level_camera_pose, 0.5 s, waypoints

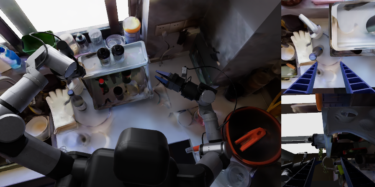R 104 924 485, -82 0 57, 0 100 0, 58. L -303 854 427, -7 95 29, 97 0 25, 55. Camera 1215, 1 93 37, 100 -2 0
R526731371418500557500600500058 L424714357493595529597500525055

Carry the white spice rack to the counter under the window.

done
